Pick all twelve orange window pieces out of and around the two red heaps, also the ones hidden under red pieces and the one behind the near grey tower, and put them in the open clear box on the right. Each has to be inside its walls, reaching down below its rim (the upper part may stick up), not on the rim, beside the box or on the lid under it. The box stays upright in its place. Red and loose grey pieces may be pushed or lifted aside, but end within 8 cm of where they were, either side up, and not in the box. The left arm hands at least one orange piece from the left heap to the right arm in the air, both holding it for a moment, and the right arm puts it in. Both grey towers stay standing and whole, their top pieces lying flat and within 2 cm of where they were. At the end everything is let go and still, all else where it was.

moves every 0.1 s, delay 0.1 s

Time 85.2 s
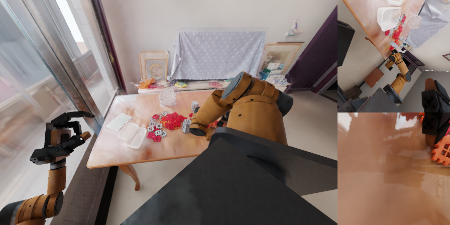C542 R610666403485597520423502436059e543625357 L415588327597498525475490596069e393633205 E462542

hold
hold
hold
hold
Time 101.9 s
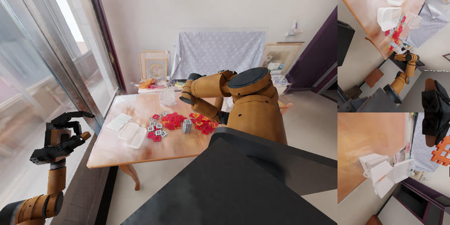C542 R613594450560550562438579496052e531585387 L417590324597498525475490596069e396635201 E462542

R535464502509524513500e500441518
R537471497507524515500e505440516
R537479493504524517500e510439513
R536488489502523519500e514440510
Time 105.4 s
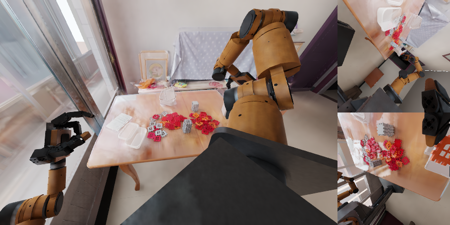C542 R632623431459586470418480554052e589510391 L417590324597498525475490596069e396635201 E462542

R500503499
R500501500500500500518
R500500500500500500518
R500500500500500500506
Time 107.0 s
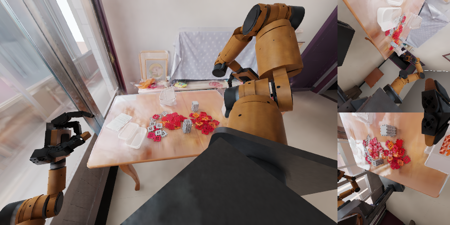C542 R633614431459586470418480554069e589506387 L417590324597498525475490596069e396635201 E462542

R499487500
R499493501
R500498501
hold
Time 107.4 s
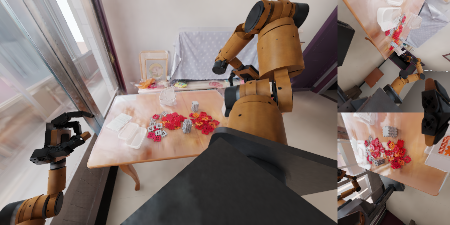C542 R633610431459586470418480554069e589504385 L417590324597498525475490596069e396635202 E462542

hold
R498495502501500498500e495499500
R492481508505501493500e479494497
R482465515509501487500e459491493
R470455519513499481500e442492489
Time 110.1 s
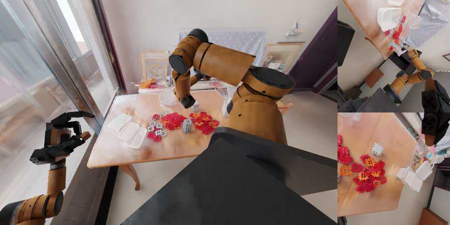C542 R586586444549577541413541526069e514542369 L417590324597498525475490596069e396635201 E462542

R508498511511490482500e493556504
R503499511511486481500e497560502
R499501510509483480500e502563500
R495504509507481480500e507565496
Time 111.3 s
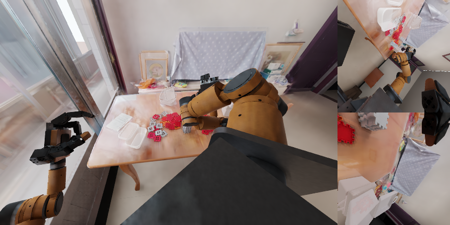C542 R571610445511543590470587462069e537618357 L417590324597498525475490596069e396635201 E462542

R496558465481475487500e550537471
R502558460479477488500e551531470
R508556455477480490500e550524470
R514553451476482491500e548518470
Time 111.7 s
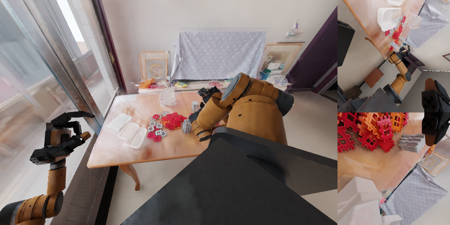C542 R570635428490569571503572431069e558632344 L417590324597498525475490596069e396635201 E462542

R518547450476484492500e548513471
R521541450476487493500e544508472
R522535450477489493500e540504474
R523528453479491494500e536501477
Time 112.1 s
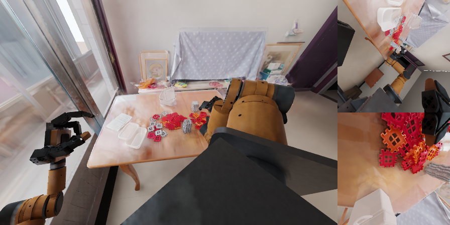C542 R578653406486591539526541413069e576636333 L417590324597498525475490596069e396635201 E462542

R522521458482493496500e531499480
R519516464484495496500e525497483
R516511471487497497500e519497486
R512507479491498498500e514497490
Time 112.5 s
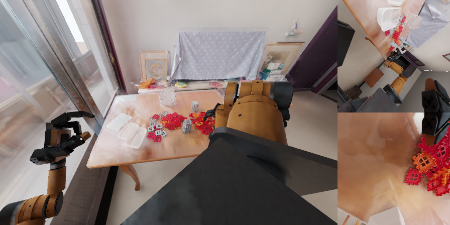C542 R586661390488598515535518408069e587636325 L417590324597498525475490596069e396635201 E462542

R506504488495498499500e508498495
R502501496e503499498
hold
hold
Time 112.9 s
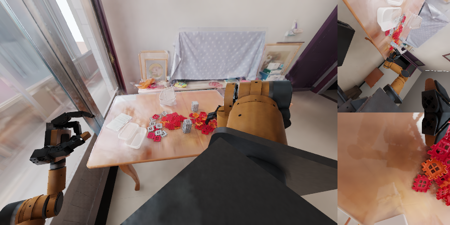C542 R587662387489599510536514408069e589636324 L417590324597498525475490596069e396635201 E462542

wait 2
R500499506503503498500e492501501
R502498521512509493500e475503507
R505496533519516488500e456504515
R509492535521521485500e443501519
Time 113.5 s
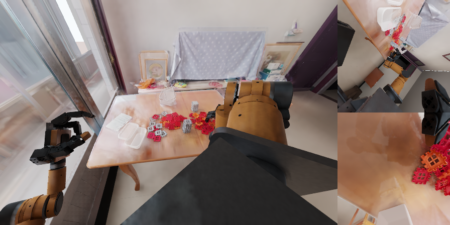C542 R589661396503596527526526407069e579636327 L417590324597498525475490596069e396635201 E462542

R512491527518523484500e441496520
R511493515512520487500e448493517
R506496506506513493500e467493511
R501498501502505498500e487497504
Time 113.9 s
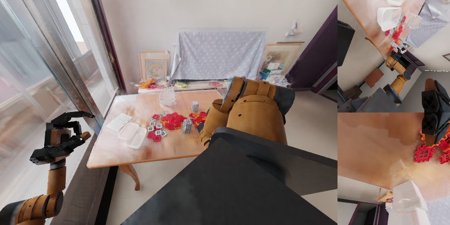C542 R594658404531586541507541409069e561635333 L417590324597498525475490596069e396635201 E462542

hold
hold
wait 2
R501505500
R502510501
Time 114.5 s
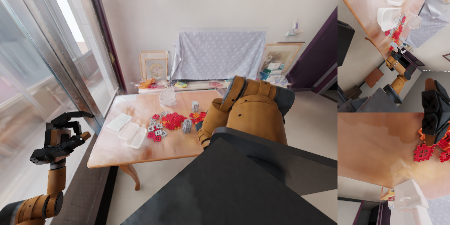C542 R594659404532586541506541409069e559634334 L417590324597498525475490596069e396635201 E462542

R502508501
R501505500
R500506500
R500507500
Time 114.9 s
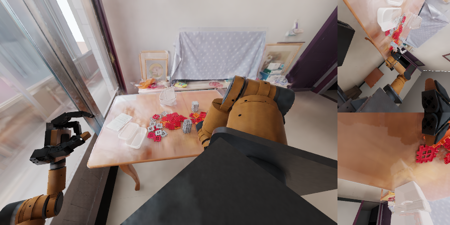C542 R595662404532586541506541409069e560635334 L417590324597498525475490596069e396635201 E462542

R505504500
R511501501
R514500501
R514500501
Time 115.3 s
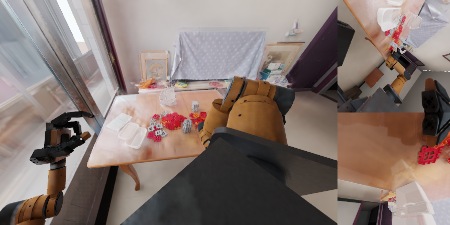C542 R598663404531586541506541409068e563635334 L417590324597498525475490596069e396635201 E462542

R509500501
R508500501
R511500501
R511500500
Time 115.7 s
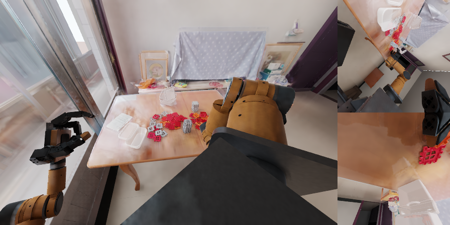C542 R603663404531586541506541409068e567636334 L417590324597498525475490596069e396635201 E462542

R509500500
R505494500
R502488500
R501491501
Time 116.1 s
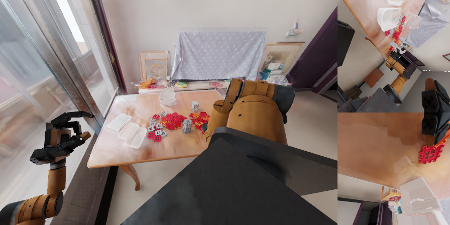C542 R605661404531586541506541409069e569637334 L417590324597498525475490596069e396635201 E462542

R497493497
R493492494
R492492493
R492492493
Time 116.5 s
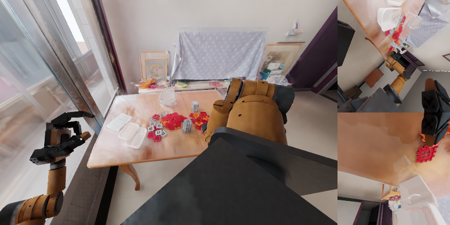C542 R603657402531586541506541409069e568636333 L417590324597498525475490596069e396635201 E462542

R492492493
R492491493
R492491493
R495495495
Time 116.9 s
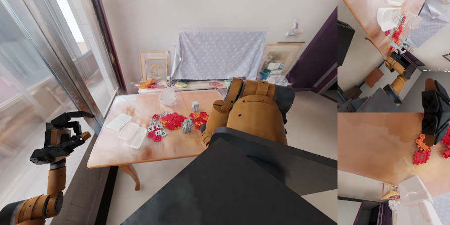C542 R599654399531586541506541409069e565636332 L417590324597498525475490596069e396635201 E462542

R498493498
R499488500
R500488500
R501494500
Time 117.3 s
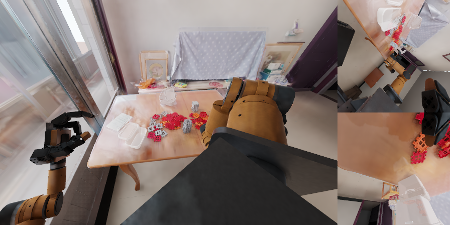C542 R599650399531586541506541409069e564636331 L417590324597498525475490596069e396635201 E462542

hold
hold
hold
R504509499495504507500e501500501
R511530495486511522500e502500501
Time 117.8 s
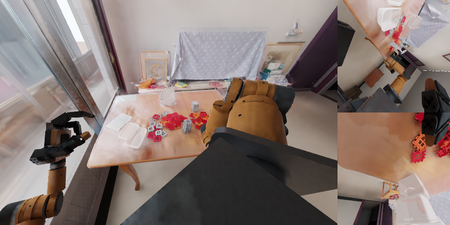C542 R600651399528589537502538407069e565636331 L417590324597498525475490596069e396635201 E462542

R513542491480515531500e504501501
R509533492484512525500e503501501
R503514497494505510500e501500501
R500502500
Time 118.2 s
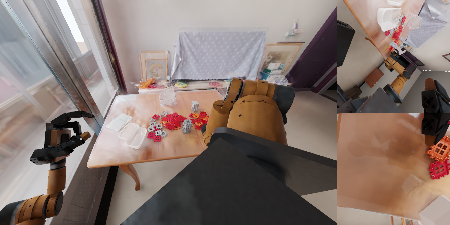C542 R603664396500599515477515404069e566636331 L417590324597498525475490596069e396635201 E462542

hold
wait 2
R499505499502500498500
R498509499504500495500
R498507500502500498500
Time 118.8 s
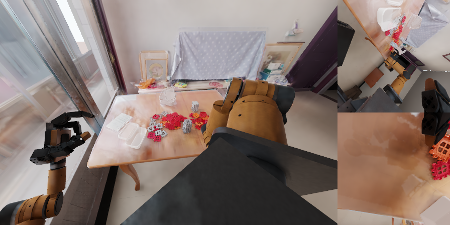C542 R603666396505598518478519404069e565636332 L417590324597498525475490596069e396635201 E462542

R499505500e499500514
R500503500e500500516
R501501502
R500502501501500499494
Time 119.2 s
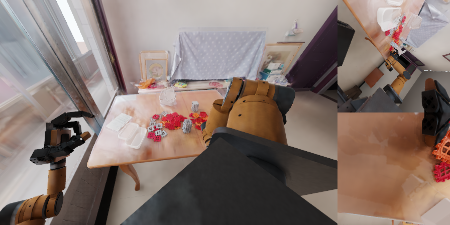C542 R603667396504598518478518404069e565636335 L417590324597498525475490596069e396635201 E462542

R500502500500500499495
hold
R500501500
R500501500500500500493
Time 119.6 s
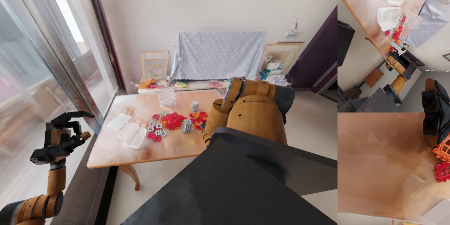C542 R603668396505598518478519404063e565636336 L417590324597498525475490596069e396635201 E462542

R500500500500500500493
R500500500e501500505
hold
hold
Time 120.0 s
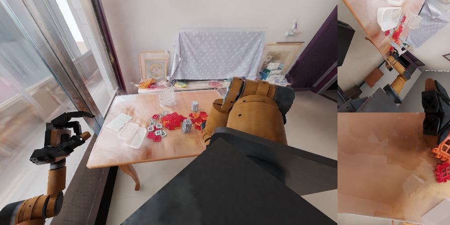C542 R603668396505598518478519404056e565636336 L417590324597498525475490596069e396635201 E462542

hold
R500498500
R500496500
R500491500
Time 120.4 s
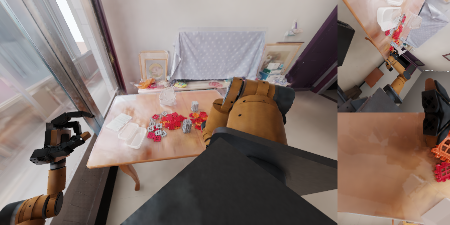C542 R603667396505598518478519404056e565636336 L417590324597498525475490596069e396635201 E462542

R500487500
R501486500
R501486500
R500486500
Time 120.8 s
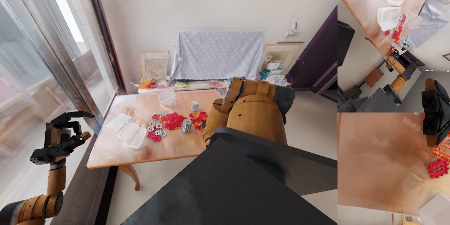C542 R603661396504598518478518404056e565636336 L417590324597498525475490596069e396635201 E462542

R500486500
R498493497
R496499494499500501500
R493500491497500502500
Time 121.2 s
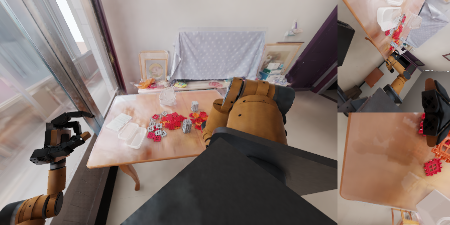C542 R601658395504598517478518404056e564636336 L417590324597498525475490596069e396635201 E462542

R492500490496501502500
R493500492497501501500
R493500491497500501500
R492500489497500502500
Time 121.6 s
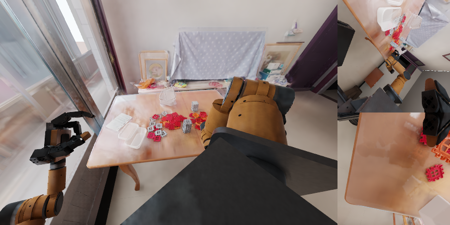C542 R598658391501599512477512403056e562636334 L417590324597498525475490596069e396635201 E462542

R494500492498500502500
R494500493498500501500e497500503
R494500493498500501500e497499504
R498504497
